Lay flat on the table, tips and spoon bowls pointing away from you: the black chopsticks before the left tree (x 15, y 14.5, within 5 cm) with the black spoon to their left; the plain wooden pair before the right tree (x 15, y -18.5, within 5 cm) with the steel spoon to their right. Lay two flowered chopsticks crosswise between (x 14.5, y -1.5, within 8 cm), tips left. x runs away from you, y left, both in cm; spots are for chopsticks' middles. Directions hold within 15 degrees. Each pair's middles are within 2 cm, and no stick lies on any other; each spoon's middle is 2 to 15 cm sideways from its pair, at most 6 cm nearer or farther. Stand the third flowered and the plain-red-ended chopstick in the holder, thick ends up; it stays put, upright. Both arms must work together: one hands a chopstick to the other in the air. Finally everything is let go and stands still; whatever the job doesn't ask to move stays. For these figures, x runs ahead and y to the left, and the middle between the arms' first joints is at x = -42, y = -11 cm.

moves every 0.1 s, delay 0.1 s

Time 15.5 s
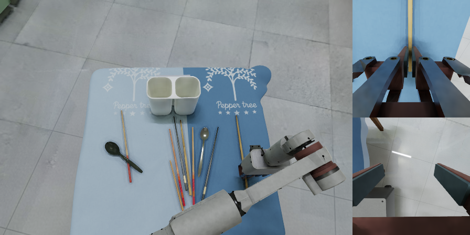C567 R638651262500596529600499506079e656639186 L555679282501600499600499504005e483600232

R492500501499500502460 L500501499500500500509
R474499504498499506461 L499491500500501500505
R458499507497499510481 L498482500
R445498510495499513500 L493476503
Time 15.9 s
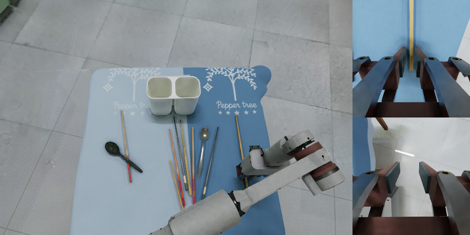C567 R628651263491596525600507506029e649639189 L554676282500600499600500503014e481600233

R437498511495498515500 L488471506
R433498512495498516500 L469482513500501500500
R434498511495498515500 L452495520
R432498511495498516500 L441500524500502500500
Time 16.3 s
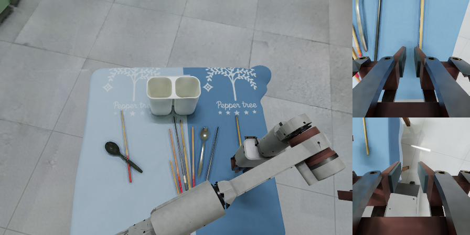C567 R600651267469594516595530507029e632639195 L542668287501600499600499502014e472600236

R433498510494498516500 L435501526e456513504
R433498510494498516500e465494507 L445502523500501500500e464510501
R433498510494498516500 L456504518500501500500
R435499509494498515500 L475509510
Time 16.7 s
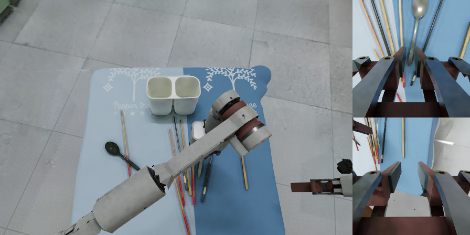C567 R571650270448585506585552505029e616637198 L518669295500600499600500498014e458604237

R434499509494498515500 L491513504
R442499508495498513500 L500514501
R451499507496498512500e488496503 L502514500
R470499504498499507500e501499503 L502509499
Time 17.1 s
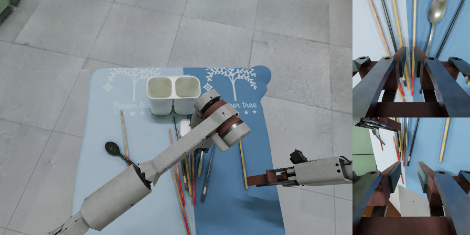C567 R545649274430572499572570502029e606634199 L516675297500600499600500499014e454605236

R487501501499499502500 L501505499
R495500501 L501503500
hold
hold
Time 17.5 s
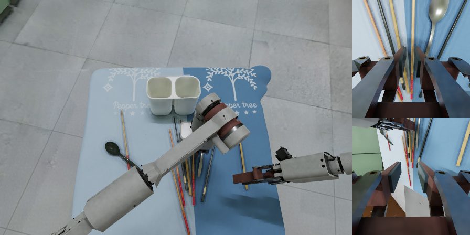C567 R542650274429571498571571502029e605634200 L516676297500600499600500499014e455606236

hold
L501500500
L502501501
L503503501
L503506501
L501506500
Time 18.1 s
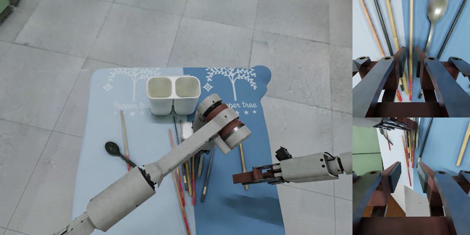C567 R542650274429571498571571502029e605634200 L517678297500600499600500499014e456606236

L500506499
L500505500
L500503500
L500503500
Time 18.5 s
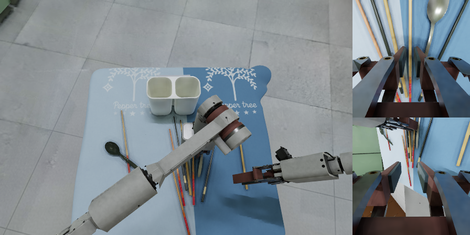C567 R542650274429571498571571502029e605634200 L517679297500600499600500499014e456606236

L500503499
hold
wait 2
L500501499500500500495
L500502499500500500495
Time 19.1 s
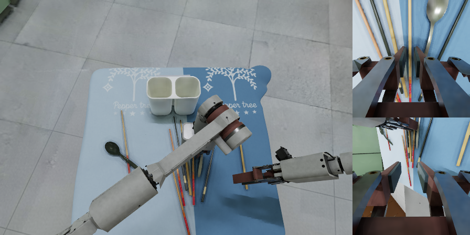C567 R542650274429571498571571502029e605634200 L518679297500600500600500498011e456606236

L501502499500500500495
L500501499500500500495
L500501499500499500495
hold
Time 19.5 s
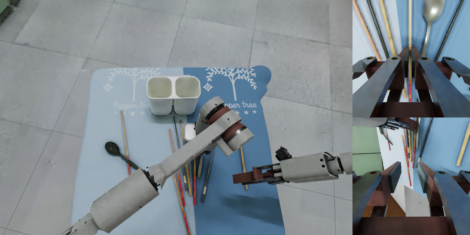C567 R542650274429571498571571502029e605634200 L518679297501600500600499498004e457606235

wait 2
L500497500500500500504
L500492500
L501479499500500499500
Re512503501 L501468500500500498500
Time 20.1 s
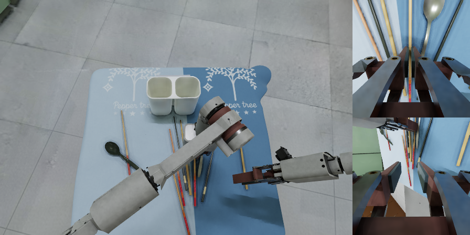C567 R542650274429571498571571502029e606634200 L518675296501600499600499498004e455607235

Re515503502 L503469502500499488500
R502502499 L504473502499498478500
R497500500 L503477502499498469500
R493498500 L504479502499497462500
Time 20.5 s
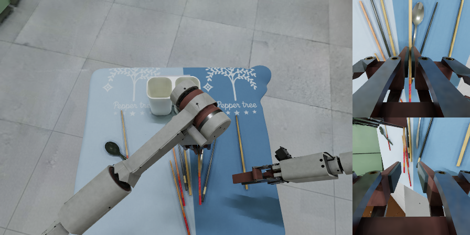C567 R541650274429571498571571502029e607634200 L522662297533595500595467499004e445611231

R483496500 L501483501498496465500
R473495500e501499505 L501486501498497470500
R471499499e504500503 L500492501499498482500
R475506498 L498498500499498493500e502509489
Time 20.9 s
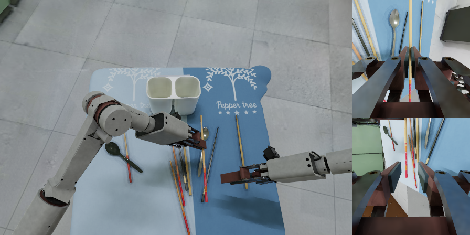C567 R532648274429571498571571503029e605633201 L521656298569573502573431503004e434621220

R479511498 Le504505495
R483515498
R486514499e511504499
R488512499e514504501
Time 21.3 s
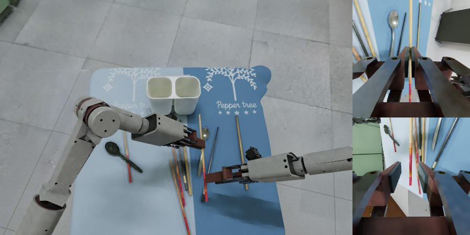C567 R523652274429570498570571503029e604633200 L521656298570571502571430504004e434623218

R494510499
R497506498
R498503498
Re510502502
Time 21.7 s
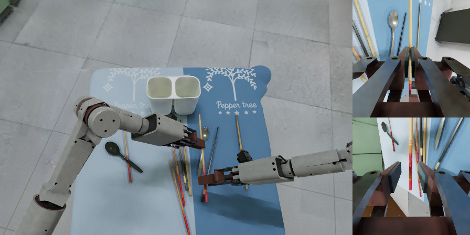C567 R522655274429571498571571503029e606634200 L521656298570571502571430504004e434623218

Re510502502
hold
hold
hold
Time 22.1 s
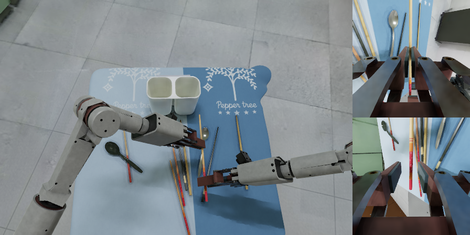C567 R521656273429571498571571503029e607634201 L521656298570571502571430504004e434623218

hold
R500501500499501501470
R500501500498502501470
R501501500499501500483
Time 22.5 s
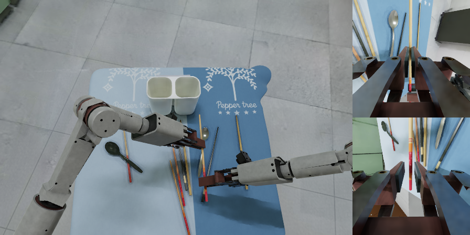C567 R521656273429570498570571500004e608634201 L521656298570571502571430504004e434623218

Re505501502
hold
hold
hold
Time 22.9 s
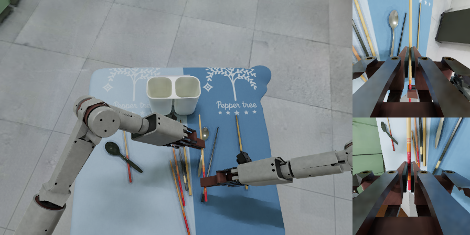C567 R521656273429570498570571501004e608634201 L521656298570571502571430504004e434623218

hold
R500500500499501500504 L500499500500500500521
L499499500500500500521
R500499500 L489490500500500500515
R500497500 L480480500
